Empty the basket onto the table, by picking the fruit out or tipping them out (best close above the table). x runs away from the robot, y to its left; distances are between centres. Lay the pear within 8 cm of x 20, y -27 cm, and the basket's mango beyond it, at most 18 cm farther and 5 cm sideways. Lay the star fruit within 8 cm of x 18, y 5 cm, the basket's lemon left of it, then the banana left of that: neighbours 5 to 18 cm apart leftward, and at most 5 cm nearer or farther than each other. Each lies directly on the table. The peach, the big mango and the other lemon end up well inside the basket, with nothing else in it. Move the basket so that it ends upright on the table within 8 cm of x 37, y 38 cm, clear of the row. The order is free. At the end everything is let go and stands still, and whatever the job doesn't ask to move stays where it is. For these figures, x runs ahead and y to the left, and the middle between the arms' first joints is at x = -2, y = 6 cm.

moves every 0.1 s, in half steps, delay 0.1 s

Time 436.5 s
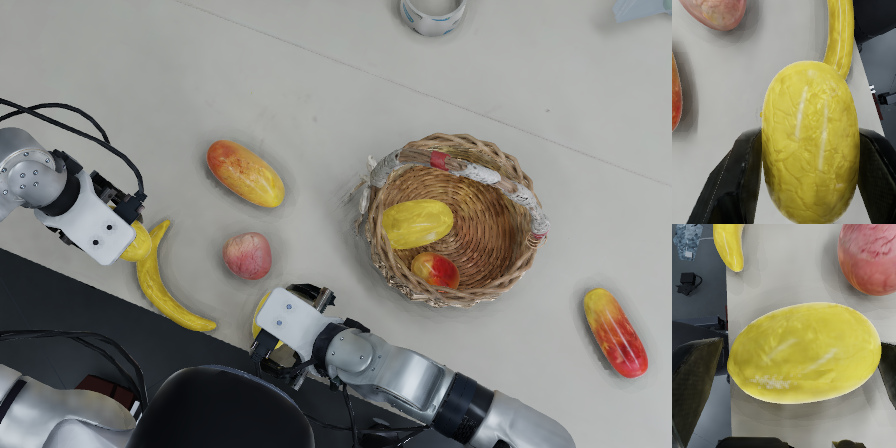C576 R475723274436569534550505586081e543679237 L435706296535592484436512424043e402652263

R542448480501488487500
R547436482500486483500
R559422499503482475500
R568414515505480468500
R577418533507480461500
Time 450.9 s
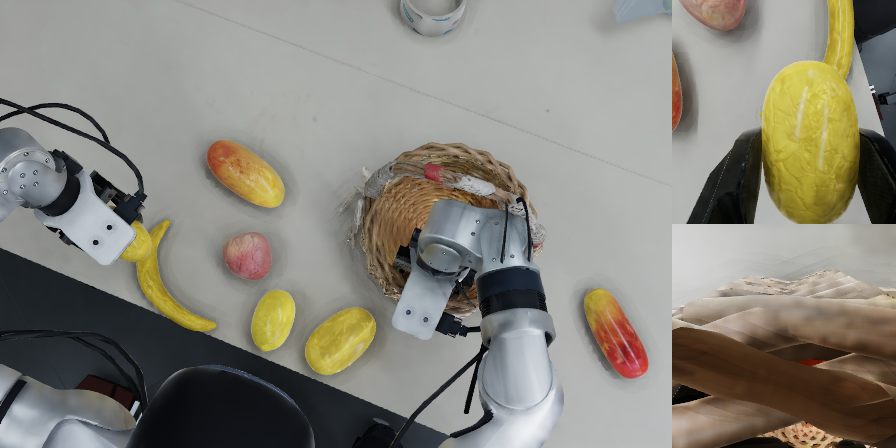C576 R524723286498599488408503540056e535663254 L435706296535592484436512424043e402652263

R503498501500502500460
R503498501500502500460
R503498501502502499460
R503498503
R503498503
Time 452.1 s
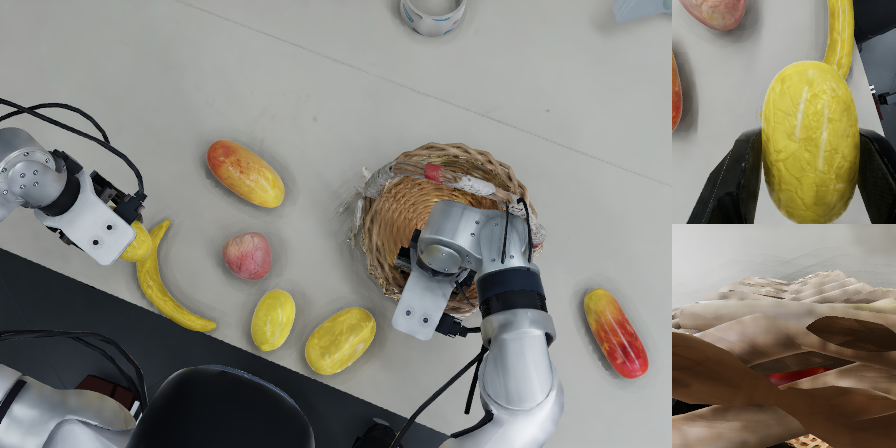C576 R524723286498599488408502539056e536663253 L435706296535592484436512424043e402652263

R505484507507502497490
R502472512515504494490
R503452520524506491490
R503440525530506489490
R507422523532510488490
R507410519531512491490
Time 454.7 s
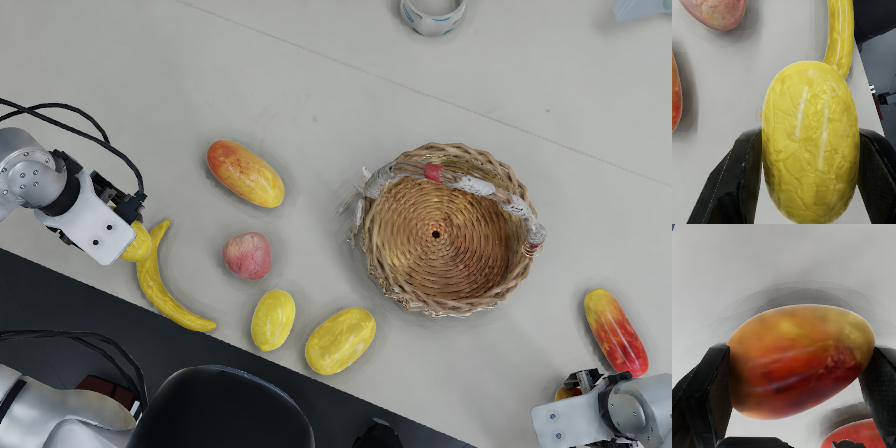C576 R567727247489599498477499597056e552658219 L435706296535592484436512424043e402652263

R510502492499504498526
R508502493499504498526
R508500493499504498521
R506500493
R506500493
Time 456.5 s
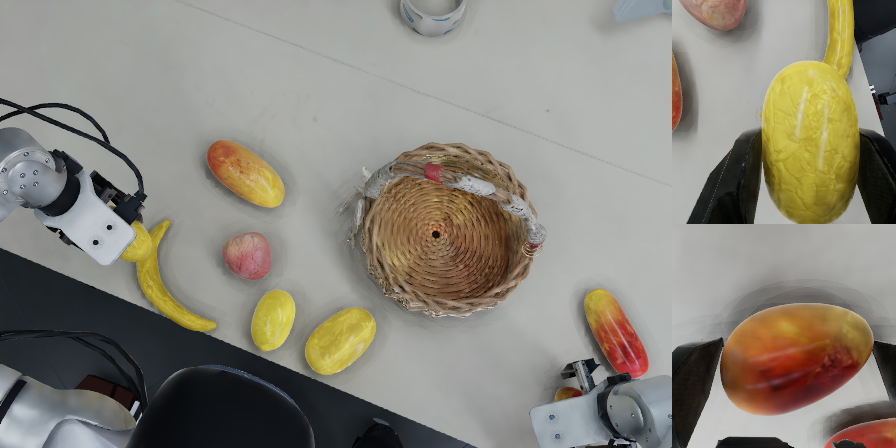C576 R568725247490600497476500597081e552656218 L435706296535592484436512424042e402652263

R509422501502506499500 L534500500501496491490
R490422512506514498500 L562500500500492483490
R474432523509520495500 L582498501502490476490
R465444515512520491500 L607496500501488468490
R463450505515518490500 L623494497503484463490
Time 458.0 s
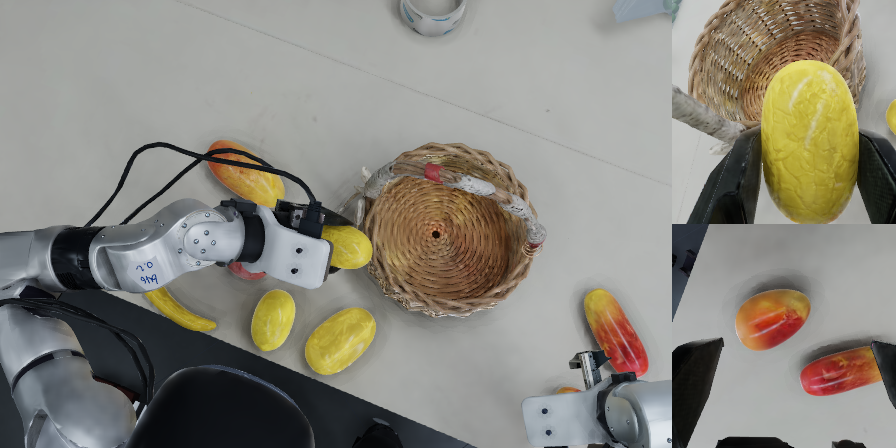C576 R563706249499600506486494599081e549647206 L503692291581557511482542411042e424676281

R502496499 L586506508501470508490
R503494501 L585526515500466513490
R501496502 L576548525497462514490
L567560535497460514490
L553562550495460515490
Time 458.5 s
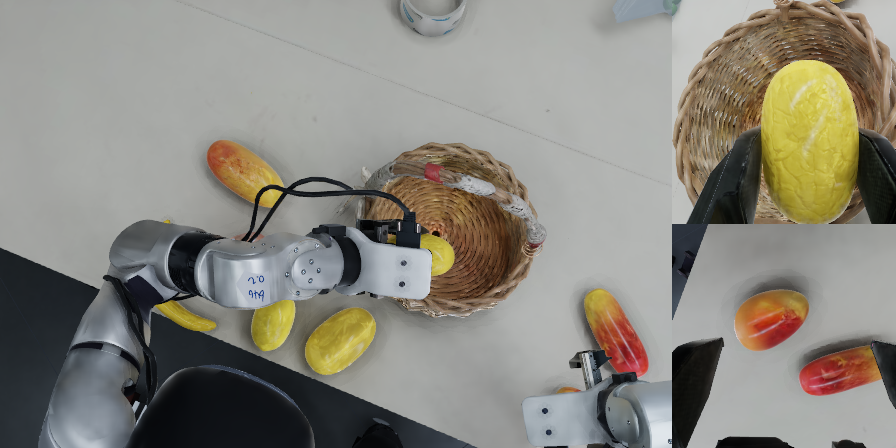C576 R563706250499600507487493599081e549647206 L522699292573564525501536407042e451681283

L546558555491462516490
L539552558488466513490
L535546553486470509490e545474489
L525542550488472509490e538472492
L525542538486476508490
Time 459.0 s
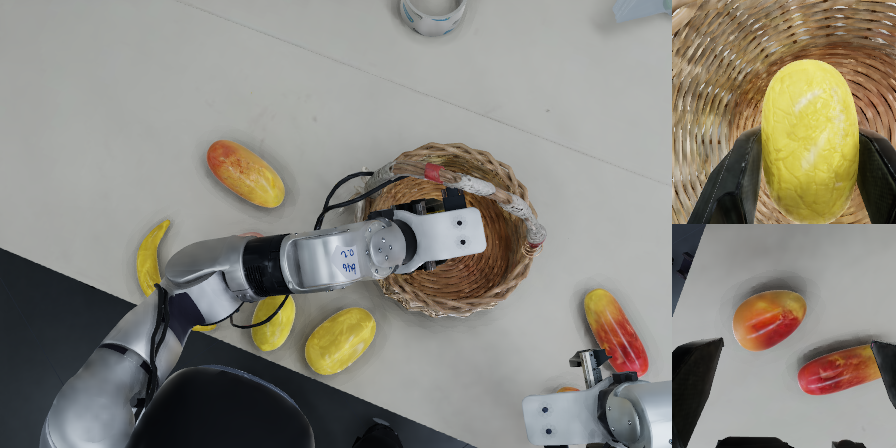C576 R563706250498600507488493599081e549646206 L529712304556575535523526406042e464680278

L523542528487480505490
L521538526491484504490
L517528523496488501490
L516518520498492501490
L515504511
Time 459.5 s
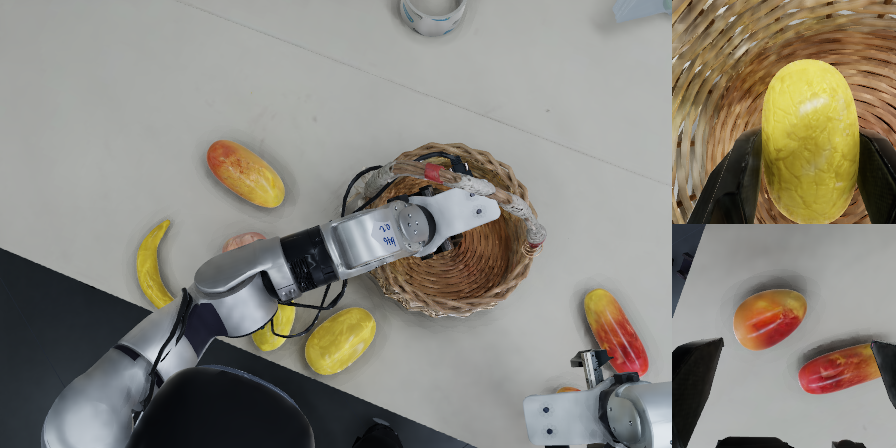C576 R563705250499600507488492599081e549646206 L532722308549581533536516408042e471676276

L507500506
L504496500506502500522
L504496499507504502522
L504494499507504502517
L508494493505506502500
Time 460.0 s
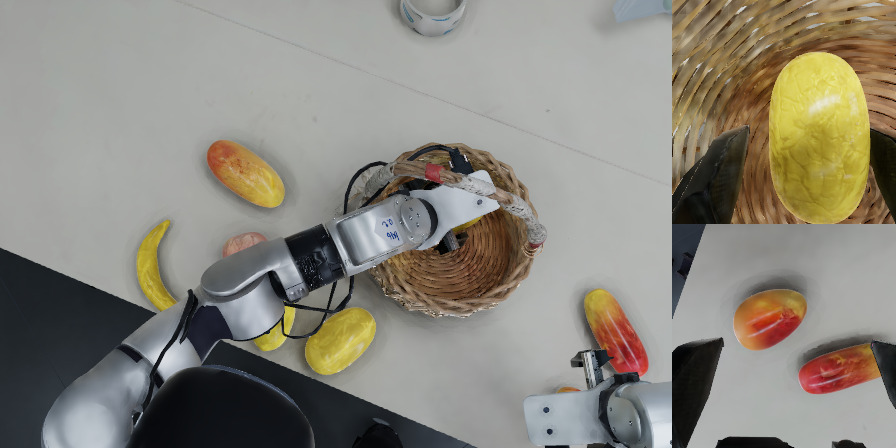C576 R563705250499600507488492599081e549646206 L532723310549580534539515409062e472675275

L509494490504506500500
L510494492504506500500
L511494489504506500500
L510494492505506502500
L510494492505506502500
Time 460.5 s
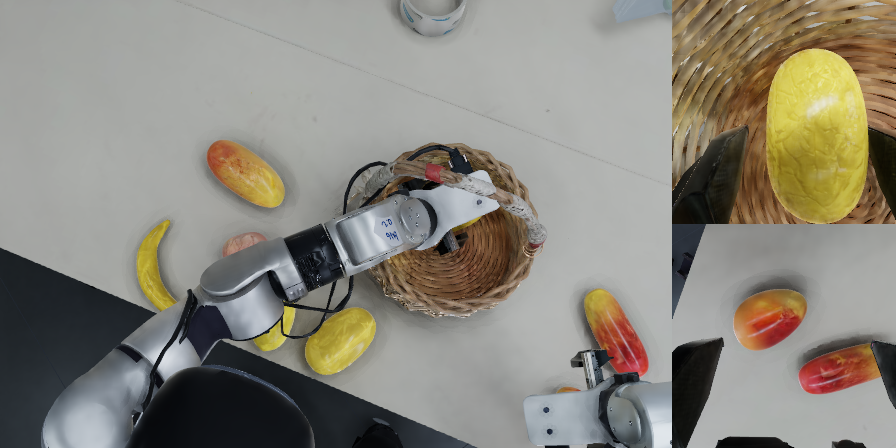C576 R563705250499600507488492599081e549646206 L532723310549580534539515409062e472675275

L508494493505506502500
L510494492504506500500
L510494492505506502500
L510494492505506502500
L508494493505506502500
L510494492504506500500
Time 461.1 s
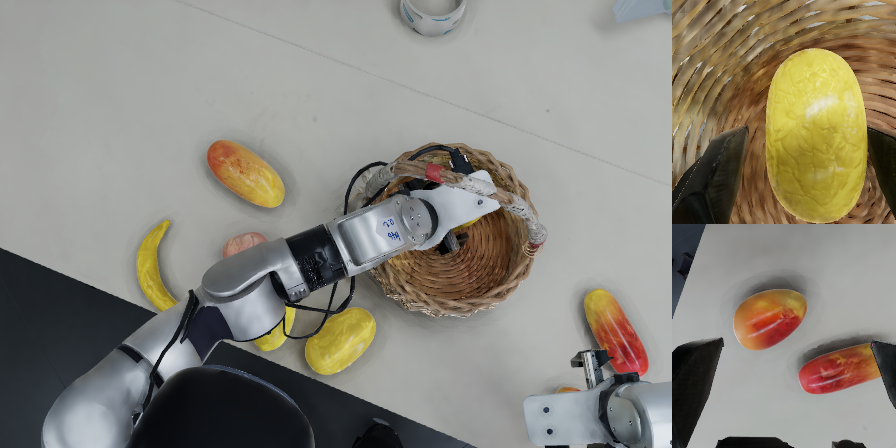C576 R563705250499600507488492599081e549646206 L532723310548581534539515409062e472675275

L510494492504506500500
L500480489507508502500
L489468487510510503500
L491450476518516502500
L502436465525524499500
L509426456530532495500
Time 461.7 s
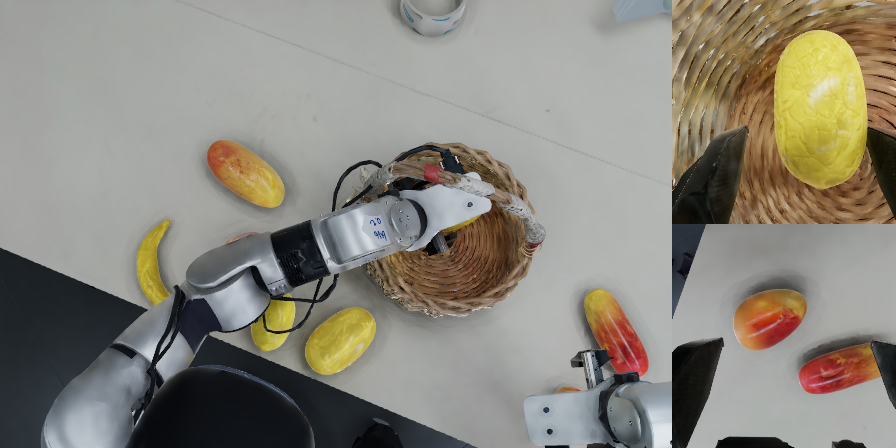C576 R563705250499600507488492599081e549646206 L528718308549579537534521408062e467678278

L508424454534536494500
L507426444540540492500
L505428438543542490500
L499422436545546489500
L496418438545548489500
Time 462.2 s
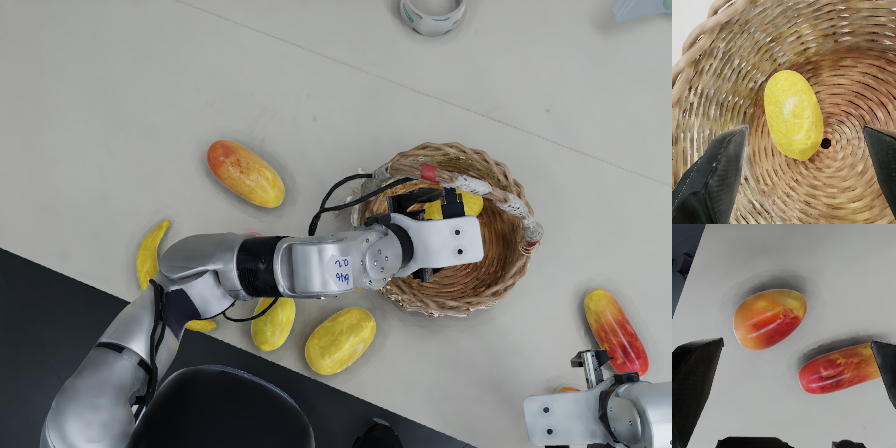C576 R563705250499600507488492599081e549646206 L527704300563566541512544411062e459678282

L488406440545550489500
L484394440543552490500
L480392448540544493500e460420530
L481398454537538495500e465414522
L488412468529528498500
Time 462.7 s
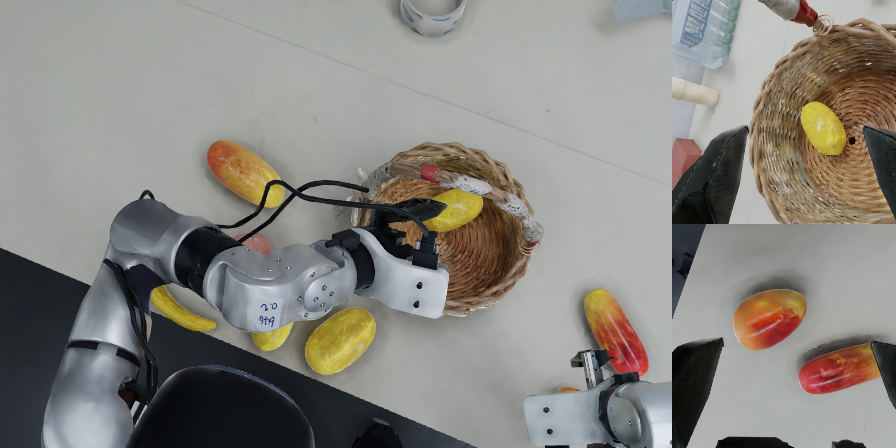C576 R563705250499600507488492599081e549646206 L521682292578550538490570429062e450667287

L493422481523520500500
L503434501520510503500
L509442518519504506500
L511464517514500503500
L506482511509500501500
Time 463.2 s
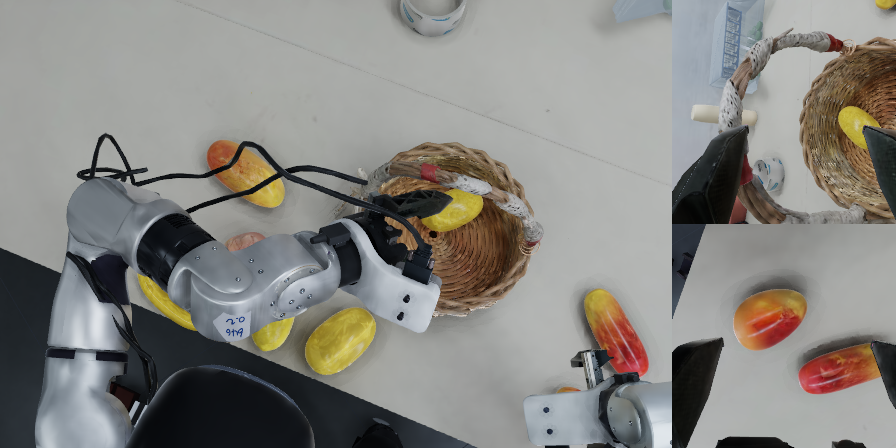C576 R563705250499600507488492599081e549646206 L521668293579547539482578441062e447654288

L504492500
L506488500
L506486500505500496500
L506486500505500496500
L506486500505500496500
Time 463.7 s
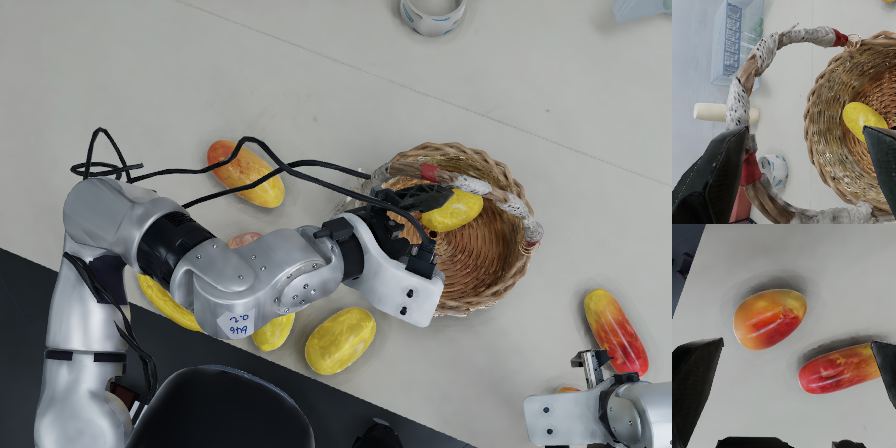C576 R563705250499600507488492599081e549646206 L521669293579549538481578440062e447652288

L504486500505500496500
L506486500505500496500
L506486500505500496500
L506486500505502496500
L504484500505502496500
L506484500505502496500
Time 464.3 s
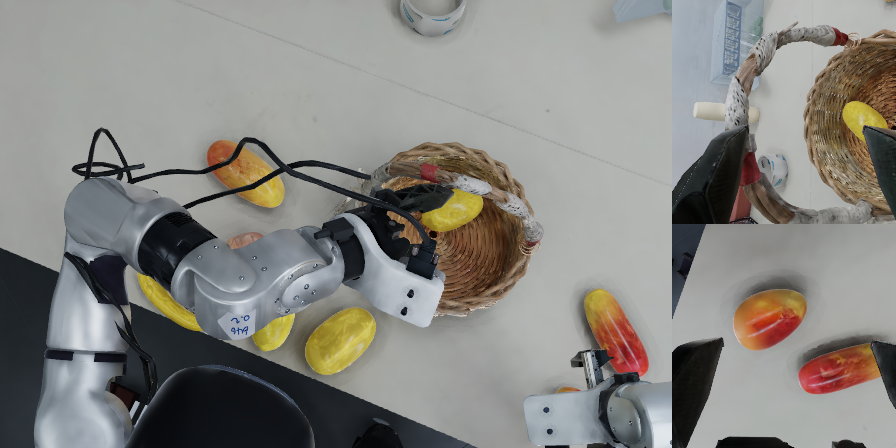C576 R563705250499600507488492599081e549646206 L521669293579549538481578440062e447652288

L506486500505500496500
L506486500505500496500
L506486500505500496500
L504486500505500496500
L506486500507500495500
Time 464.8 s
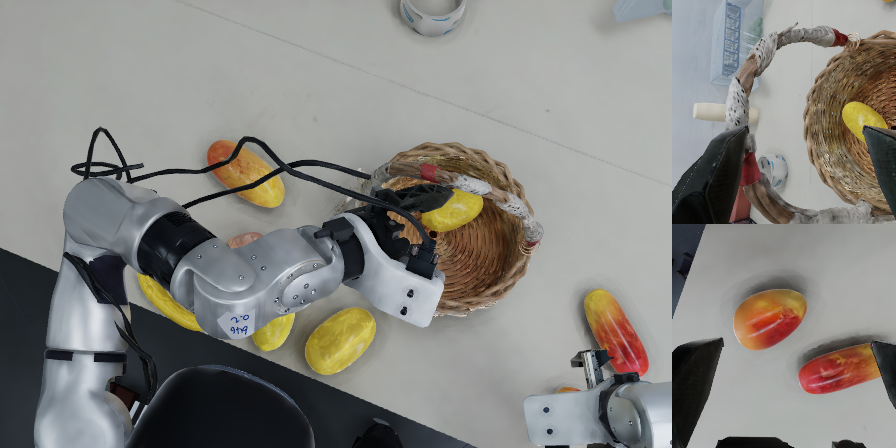C576 R563705250499600507488492599081e549646206 L521669293578549538481578440062e447651288

L511472517507500497500
L513460534506502498500
L527460543510494509500
L537472542515484522500
L539494535514484520500
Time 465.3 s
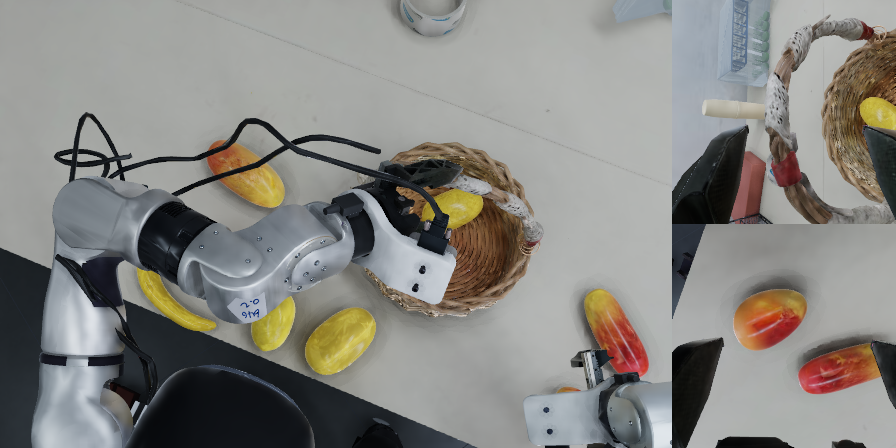C576 R563705250499600507488492599081e549646206 L525664298575552542477579443062e448647286

L527514539511482511500
L525518533507490502500
L531512527506498498500
L523500521505500496460
L514494510506502498460
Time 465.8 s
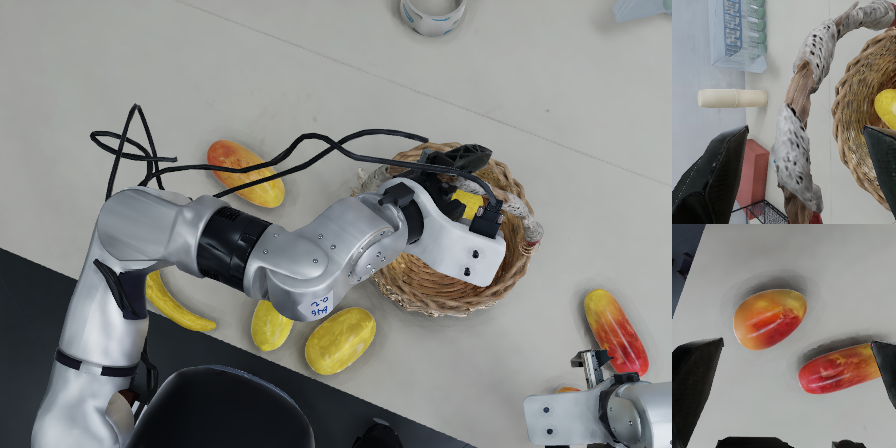C576 R563705250499600507488492599081e549646206 L530669304569555548477578442048e457646284

L507490502506502498460
L506490500506502498472
L504496494504502500485
L504496494503502501485
L504496494503502501485
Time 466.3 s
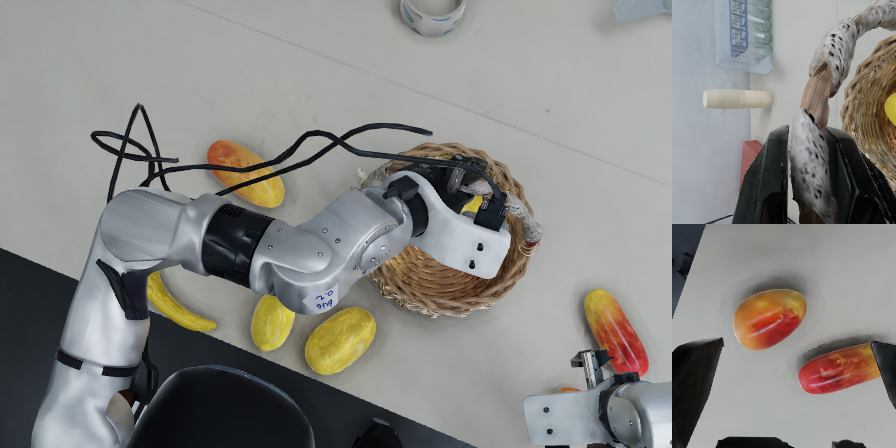C576 R563705250499600507488492599081e549646206 L531668305569553549478580444017e457646284

L504496494
L504496494
L504496494
L504496494
L503496497
L503496497
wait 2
L494484507
L490468514
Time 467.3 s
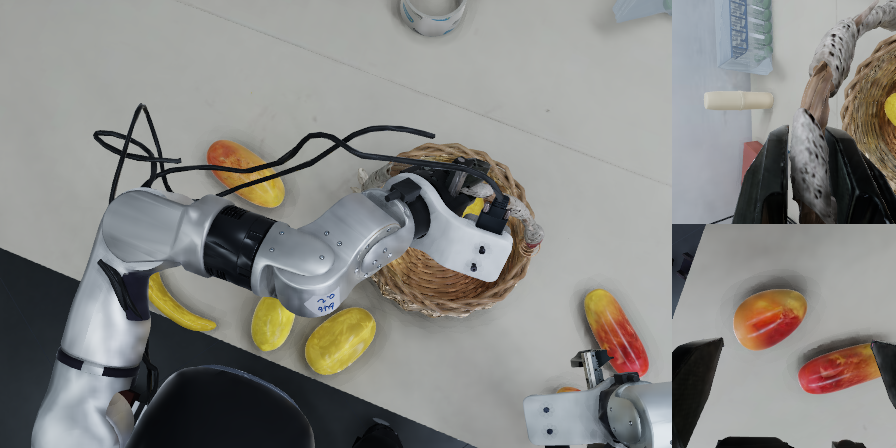C576 R563705250499600507488492599081e549646206 L531668304569554548477579444016e456645284

L473448531503498497490
L462430546504496494490
L441422559505494496490
L427424562504496499490
L413432565504494499490
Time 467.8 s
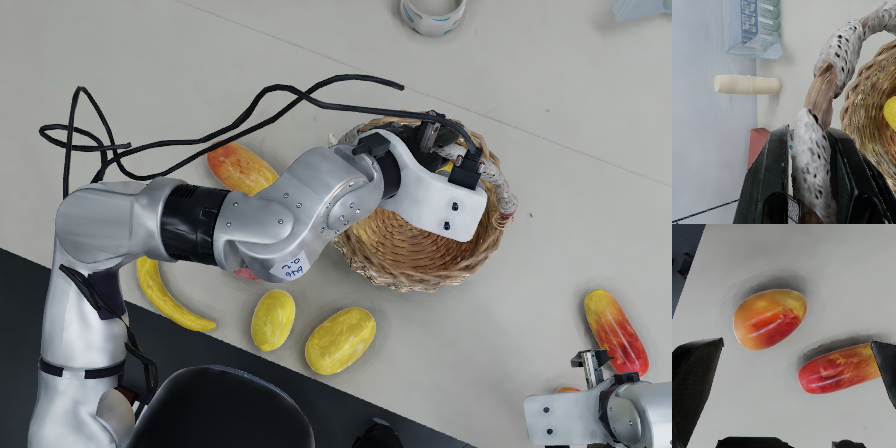C576 R563705250499600507488492599081e549646206 L520656314567555549478578442016e447640284

L409440564504496499490
L405448559504496499490
L401450561506494498490
L398458558506494498490
L395462557506494498490
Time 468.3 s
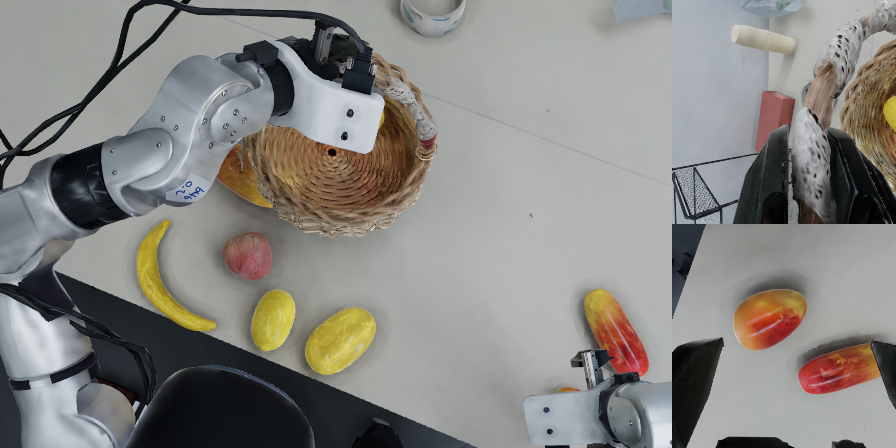C576 R563705250499600507488492599081e549646206 L497646328564556553482578440016e432638282

L392470554506494498490
L390480554504492499490
L389486550504492499490e466522494
L386488549504492499490e473520497
L385486546506490498490
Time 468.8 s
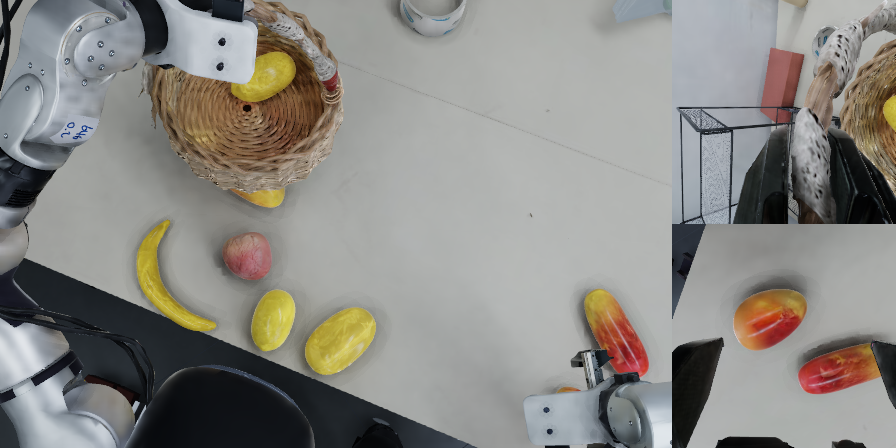C576 R563705250499600507488492599081e549646206 L471644340559557557486577438016e422641279

L384484544507490495490
L383500540506488498490
L380508539506486498490
L380526534508484499490
L384542533509484501490
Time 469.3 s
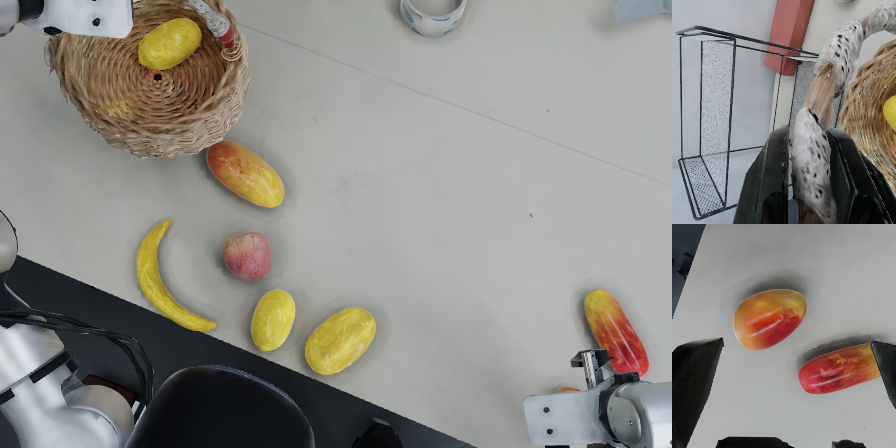C576 R563705250499600507488492599081e549646206 L443646350552555565494579439016e419644279

L415564524510490503490
L440574516508494499490
L474572505504502494490
L507552502506508487490
L513532501506506487490
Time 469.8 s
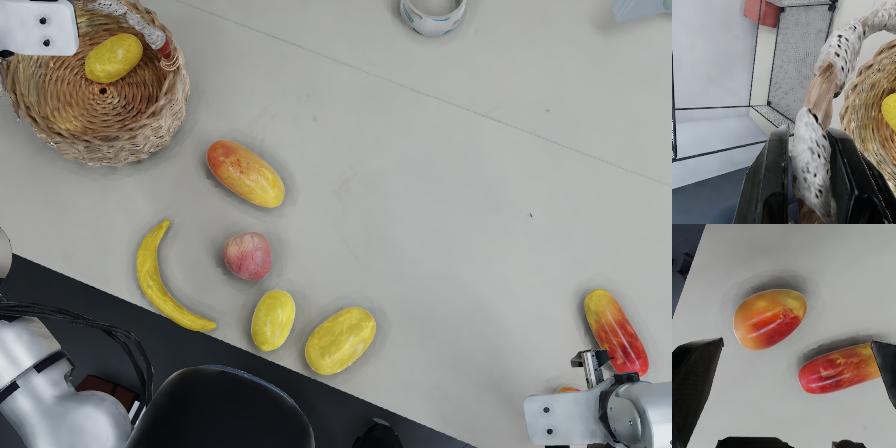C576 R563705250499600507488492599081e549646206 L429665352547557567495578438016e415651279

L511518500505504490490
L513508500504504494490
L508506499
L506506498499502498540
L502506499499500498540
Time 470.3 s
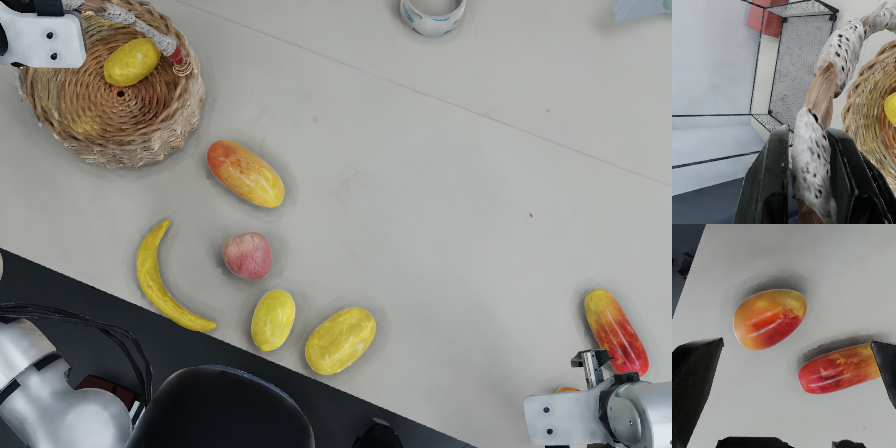C576 R563705250499600507488492599081e549646206 L430667352550553568497580440025e413653277

L502504499499500498536
L500500500501500497515
hold
hold
hold
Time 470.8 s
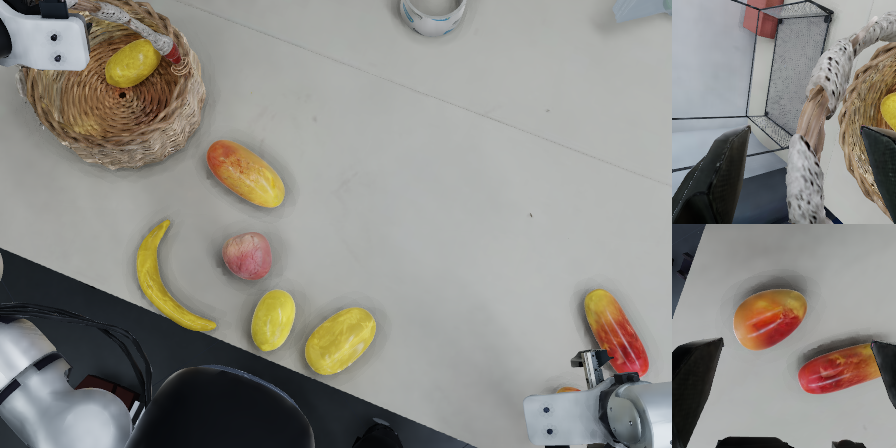C576 R563705250499600507488492599081e549646206 L431668352550554567496579439060e412653277

L509490478495508504500
L519482454490516512500
L550490439484526515500
L576502435482530513500
L589534436473530514509
L590554438468528516509
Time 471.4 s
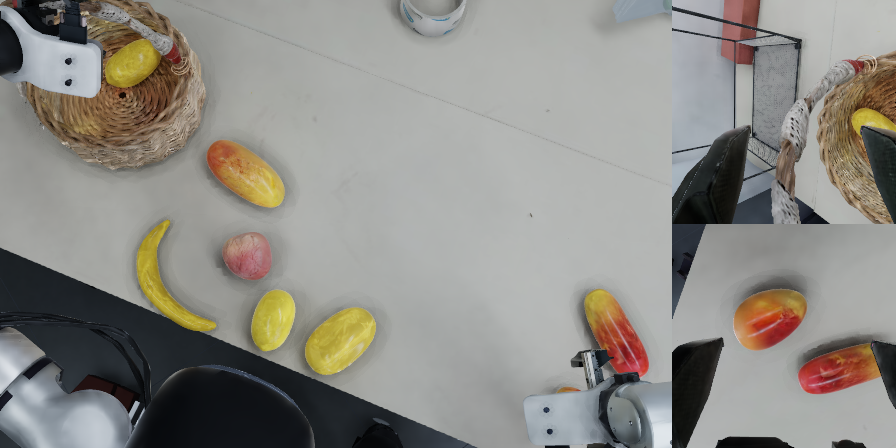C576 R563705250499600507488492599081e549646206 L441667340555566552477571433064e410651274

L580588444460524524515
L571606450455522528511
L556616455456518530507
L543620460457514529500
L530608467465512526500
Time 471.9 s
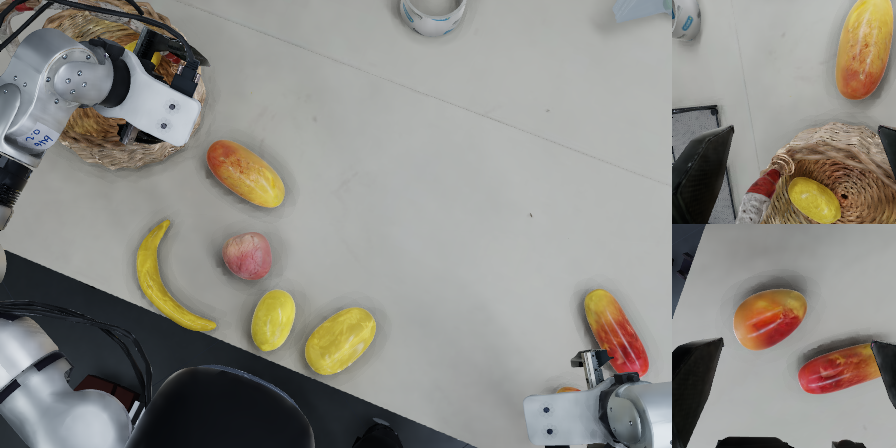C576 R563705250499600507488492599081e549646206 L458691328546588515452539421080e416654279

L524596474470508522500
L515576484477504517500
L513564489482502513500
L503534497492500507500
L498512501
